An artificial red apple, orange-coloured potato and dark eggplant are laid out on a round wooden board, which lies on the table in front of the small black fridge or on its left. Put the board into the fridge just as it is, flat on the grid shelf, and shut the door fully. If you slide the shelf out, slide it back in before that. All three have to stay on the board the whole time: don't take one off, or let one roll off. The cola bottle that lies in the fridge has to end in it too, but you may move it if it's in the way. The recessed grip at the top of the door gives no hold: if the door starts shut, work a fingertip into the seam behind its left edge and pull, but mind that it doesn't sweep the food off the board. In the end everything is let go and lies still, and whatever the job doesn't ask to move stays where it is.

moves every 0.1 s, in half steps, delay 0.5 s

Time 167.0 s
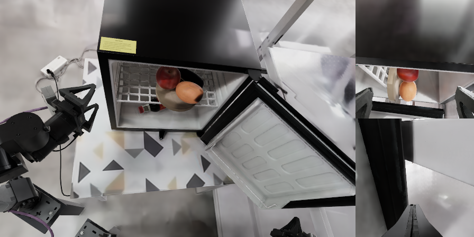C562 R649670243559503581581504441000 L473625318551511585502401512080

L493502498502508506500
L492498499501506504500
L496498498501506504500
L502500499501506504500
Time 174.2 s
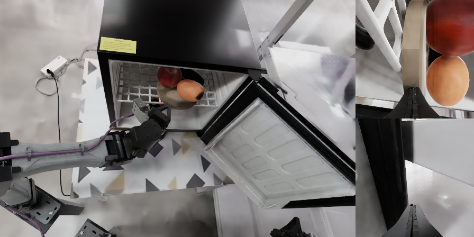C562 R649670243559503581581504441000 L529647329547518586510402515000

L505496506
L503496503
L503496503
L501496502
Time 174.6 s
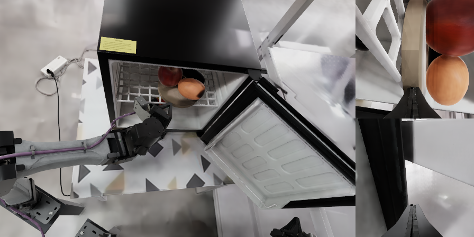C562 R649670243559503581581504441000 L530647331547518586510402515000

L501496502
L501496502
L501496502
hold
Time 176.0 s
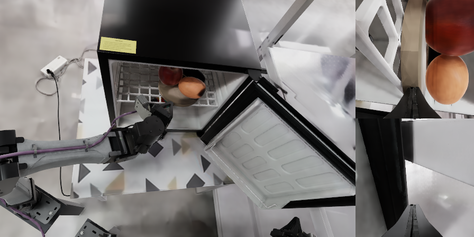C562 R649670243559503581581504441000 L531647332548517586509402515000

L511506520
L507508515
L503512510
L494512489
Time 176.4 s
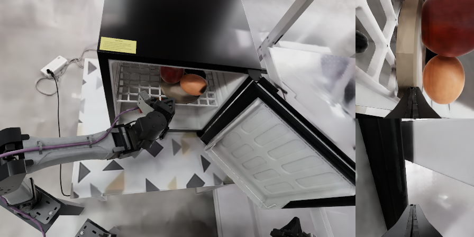C562 R649670243559503581581504441000 L533646336548517586508401514000

L487510469497500505500
L473502445497502505514
L454496424497500505505
L454492424
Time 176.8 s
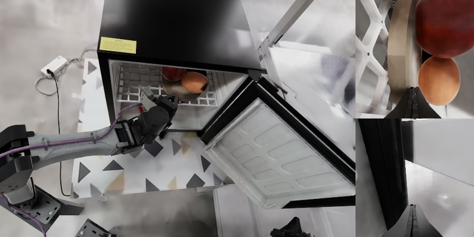C562 R649670243559503581581504441000 L534644339548515587507401514000

L438482437
L422482452499498498509
L412488456497498500509
L407486460497498500517
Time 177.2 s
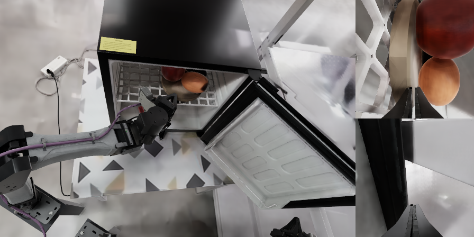C562 R649670243559503581581504441000 L533644337548516586508401514005

L407484465496500498512
L404494468497500500507
L426502473
L426506476497502503513
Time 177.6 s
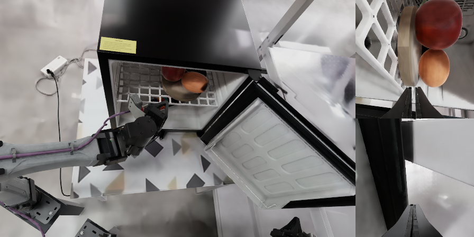C562 R649670243559503581581504441000 L524642328549517586510401514006

L423506478495504504513
L409508474495504504507
L427504477495504504500
L430502477497506505521
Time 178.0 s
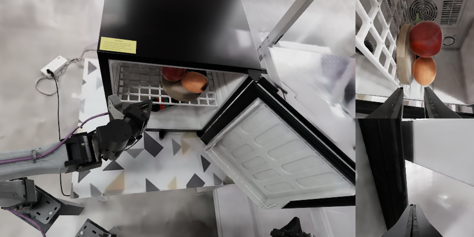C562 R649670243559503581581504441000 L511637323549515586508401513020

L431506482496508508521
L418510482496508508512
L434508482498508507500
L442508480496510508526
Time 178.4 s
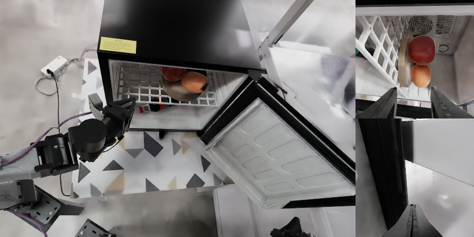C562 R649670243559503581581504441000 L498634321549514586506401513032

L450514484495512509525
L450516487495510509513
L456510484496510508500
L469512481496512508500
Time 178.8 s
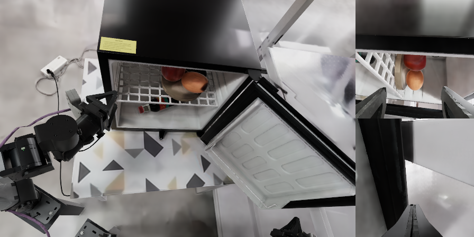C562 R649670243559503581581504441000 L486629320549513586504401512053

L482514484495512507500
L485510484497510505511
L486506486498508501511
L485498484500508500506
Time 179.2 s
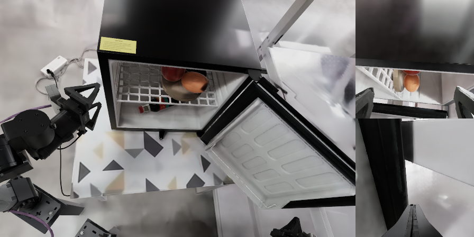C562 R649670243559503581581504441000 L476626320550513586505401512078

L483496486500506500500
L486496486500506500500
L486496486
L489494486
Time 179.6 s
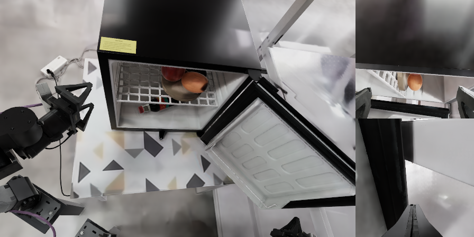C562 R649670243559503581581504441000 L472627319552515584508401513086

L493494488
L497494490
L498494491
L497492490
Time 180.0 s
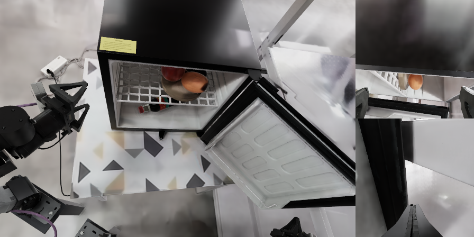C562 R649670243559503581581504441000 L469626318553516583508401513088

L498494491
L498496491
L499498496
hold
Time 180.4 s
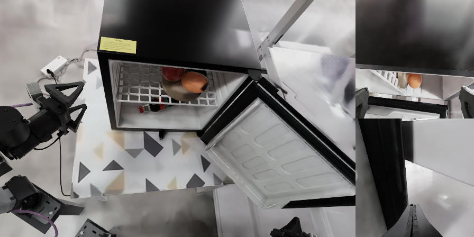C562 R649670243559503581581504441000 L468625318554515583508401513088

hold
hold
hold
R509500511500498500500
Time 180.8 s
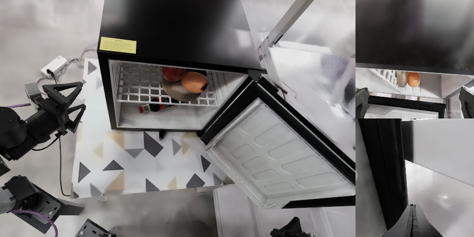C562 R649670243559503581581504441000 L467624317555514583507401512088

R519500520500496500500
R534500539500490500500
R543514553501486502500
R539550554500486510500
R527578552501484520500
R521580545501486523500
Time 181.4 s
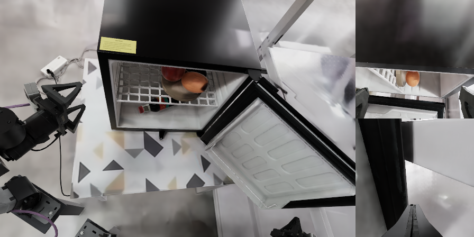C562 R649669243559503581581503441000 L467624316555514583507401512088

R525572537501492520500
R521568535501496520500
R516568536500498518500
R515568537501500517500
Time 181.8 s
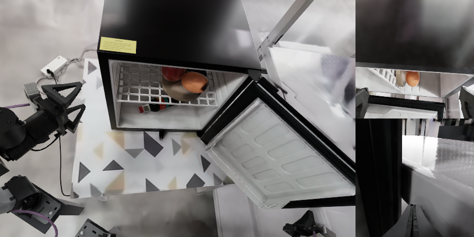C562 R655660250554498584584495446000 L467624316555514583507401512088

R513568541500498513500
R510568544500496513500
R508568548500494513500
R509568549500498513500
